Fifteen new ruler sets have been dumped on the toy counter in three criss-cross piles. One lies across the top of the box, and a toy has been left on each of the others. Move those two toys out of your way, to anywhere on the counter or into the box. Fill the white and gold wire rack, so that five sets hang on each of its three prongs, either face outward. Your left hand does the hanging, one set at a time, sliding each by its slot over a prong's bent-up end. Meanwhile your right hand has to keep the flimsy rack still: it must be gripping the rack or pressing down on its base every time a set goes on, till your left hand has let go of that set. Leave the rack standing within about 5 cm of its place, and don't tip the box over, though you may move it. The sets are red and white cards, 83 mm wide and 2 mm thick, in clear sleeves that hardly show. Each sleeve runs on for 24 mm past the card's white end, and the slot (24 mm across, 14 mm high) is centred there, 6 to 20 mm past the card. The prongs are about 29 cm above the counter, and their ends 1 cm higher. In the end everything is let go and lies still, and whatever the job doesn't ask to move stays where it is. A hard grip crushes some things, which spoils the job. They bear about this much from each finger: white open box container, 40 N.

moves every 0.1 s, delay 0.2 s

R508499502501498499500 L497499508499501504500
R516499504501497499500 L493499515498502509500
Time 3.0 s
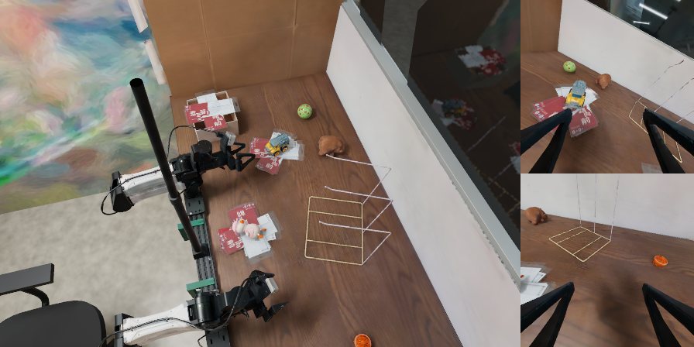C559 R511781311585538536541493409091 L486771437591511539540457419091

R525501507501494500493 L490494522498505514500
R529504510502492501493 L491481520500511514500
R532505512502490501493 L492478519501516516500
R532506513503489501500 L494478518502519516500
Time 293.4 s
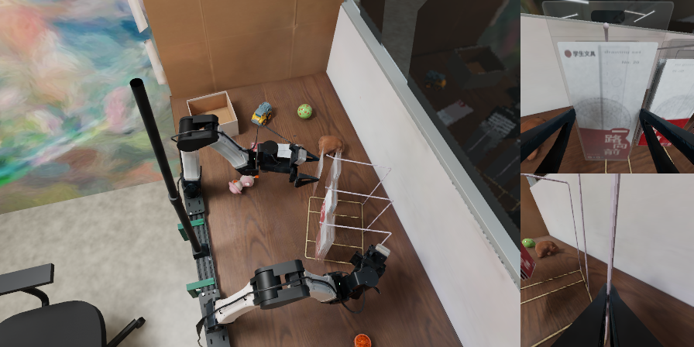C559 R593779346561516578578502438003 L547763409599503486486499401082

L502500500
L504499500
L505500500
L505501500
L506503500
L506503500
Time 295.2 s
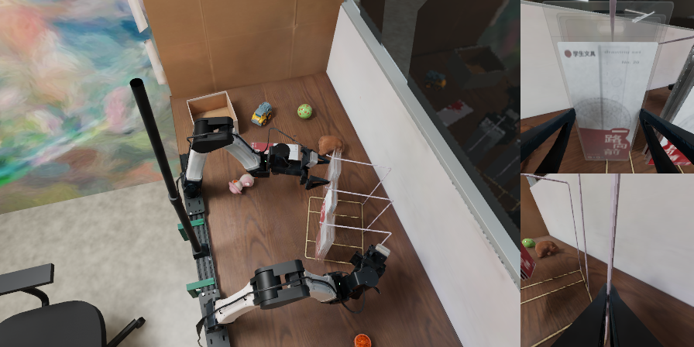C559 R593779346561516578578502438003 L557766409599503486486498401082

hold
hold
hold
L500500499501499499514
L500500499501499499510
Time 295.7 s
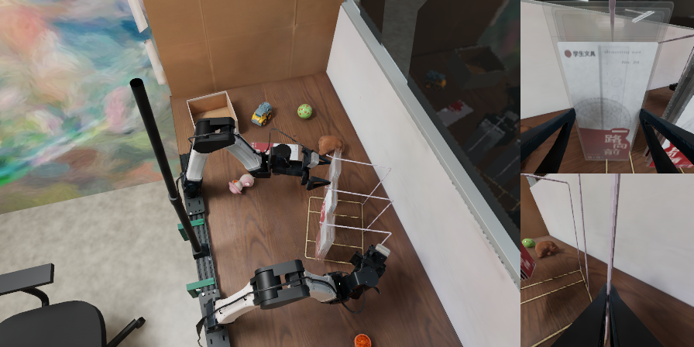C559 R593779346561516578578502438003 L558767409599503486486498401082

L500501500500499500507
L500503501
L491503501
L483503502
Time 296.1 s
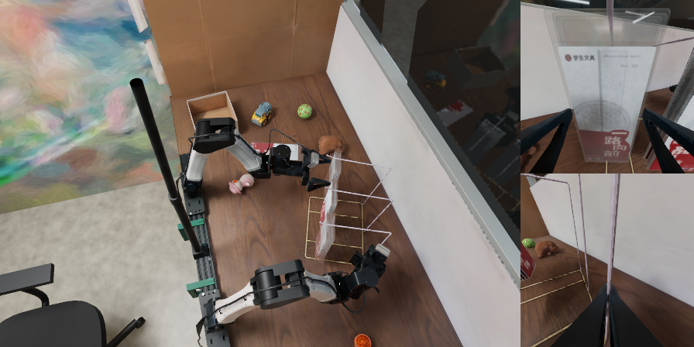C559 R593779346561516578578502438003 L558766409599502487487498401091

L471504504501500503500
L462502507501500504500
L464498514502501509500
L469503521503501516500
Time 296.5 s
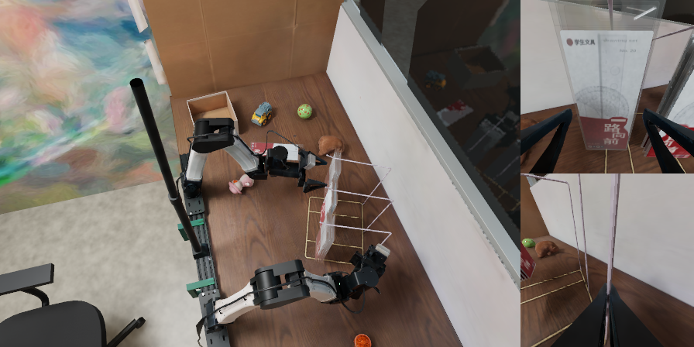C559 R593779346561516578578502438003 L552769409599506487487498401091

L473507527503501519500
L475505526504502518500
L479503526504503517500
L484496526504503515500
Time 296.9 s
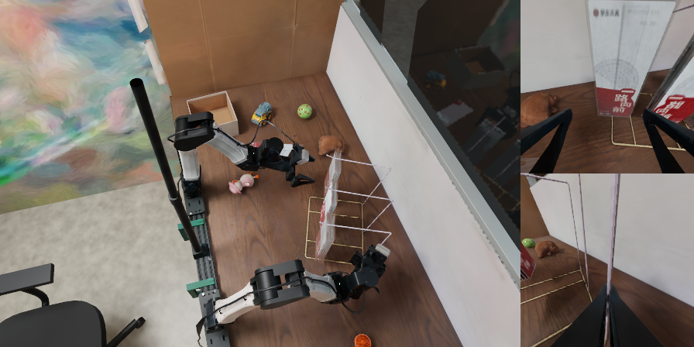C559 R593779346561516578578502438003 L544775416595530490491496401091

L487494527505504514500
L488495528505504514500
L488497529505504514500
L489500530504504515500
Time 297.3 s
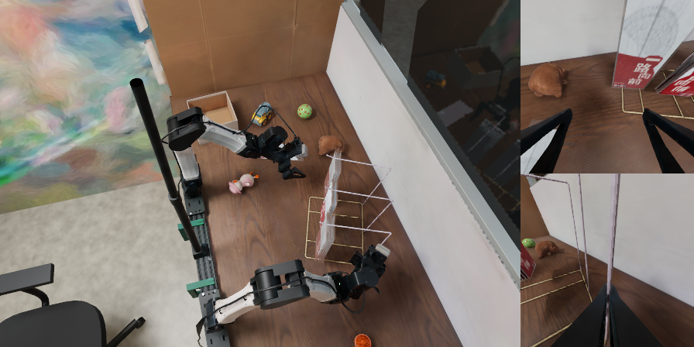C559 R593779346561516578578502438003 L536782427581558492493495400091

L489507530504504517500
L489513531504504519500
L489515531504504519500
L490514534504504519500
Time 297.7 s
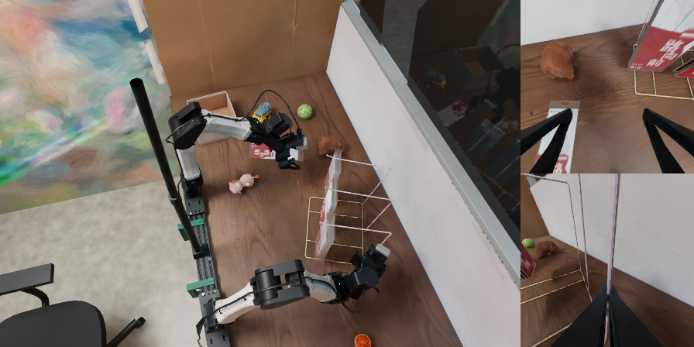C559 R593779346561516578578502438003 L532784436567574493494496400091

L490515536505503520500
L489516537505502520500
L489518536505502520500
L487519536505501521500
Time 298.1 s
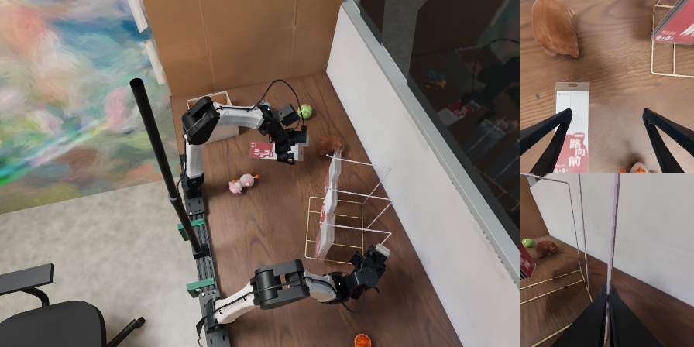C559 R593779346561516578578502438003 L528790445545589492493495400091

L487520536505501522500
L487521536505501522500
L491514527504501514500
L490514523503501512500
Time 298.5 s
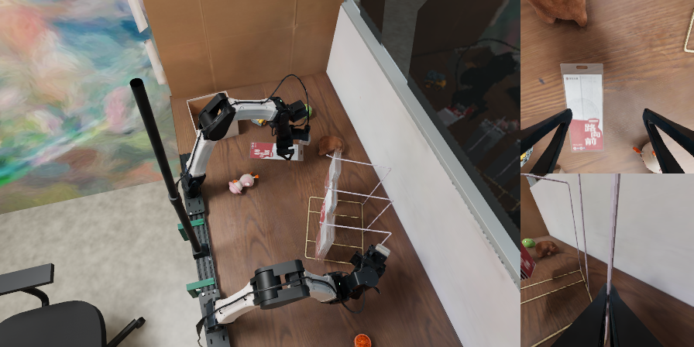C559 R593779346561516578578502438003 L524797456517598495493496400091

L489512520502500512500
L490515520502500513500
L490513516502500510500
L492512512501500506500
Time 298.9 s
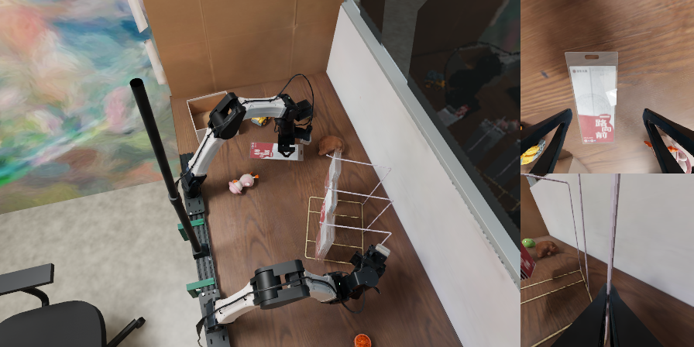C559 R593779346561516578578502438003 L523802461504600497492497400091

L493509509
L493510507
L493511506
L493512505
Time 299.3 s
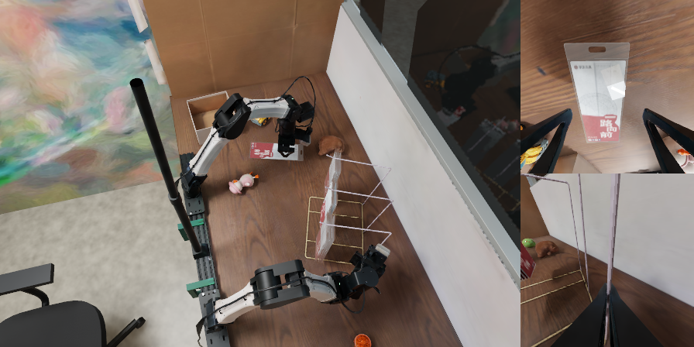C559 R593779346561516578578502438003 L522804463499600498492498400091

L491515503
L489516502498499502500
L487514501498499503500
L486512500497499504500
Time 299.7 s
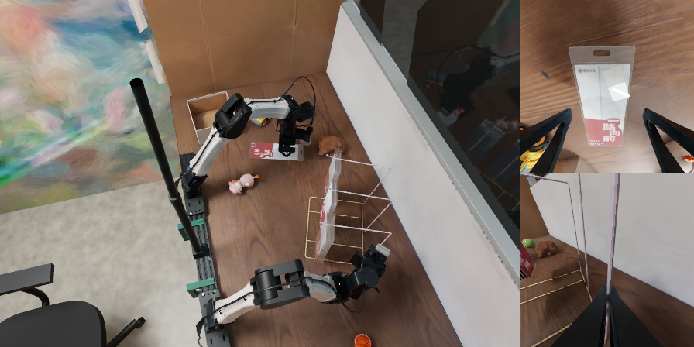C559 R593779346561516578578502438003 L523806465502600500492500400091

L488509501498499503500
L488509500498499503500
L488509500497499503500
L488508500497499503500
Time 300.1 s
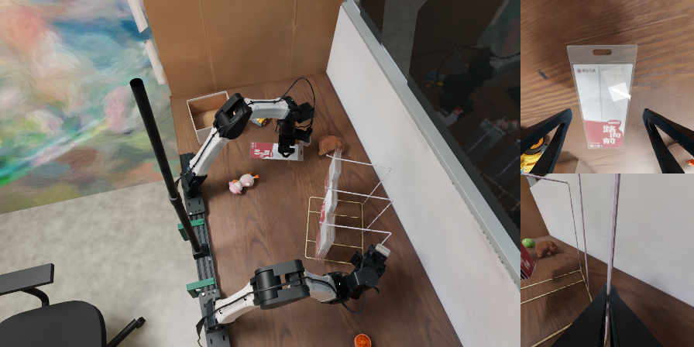C559 R593779346561516578578502438003 L523807465501600500492500400091

L491506500498500502500
L494504499
L497502498
hold
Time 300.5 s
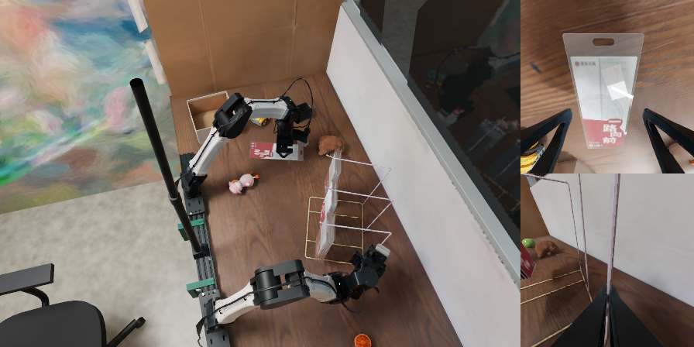C559 R593779346561516578578502438003 L520809465499600499493499400091

hold
hold
hold
L499503502
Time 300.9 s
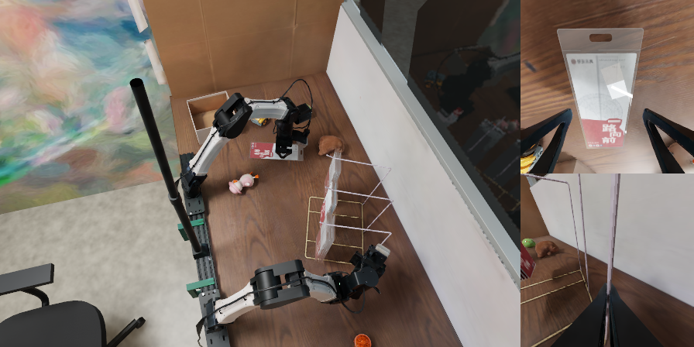C559 R593779346561516578578502438003 L519809465498600498492498400091

L497507504500499500500
L495510505
L495511505
L496510503
L499509501
